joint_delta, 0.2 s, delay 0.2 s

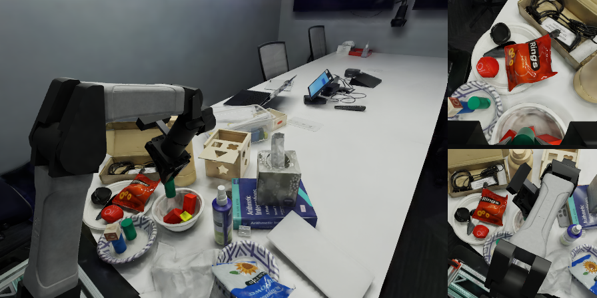R joints 6 117 101 -83 -36 -89, 349 103 152, -18 57 -80, 98 10 -15, 27. Camera 60 -347 558, 65 55 -52, 63 -78 -3

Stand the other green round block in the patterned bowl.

R501327317471494396489
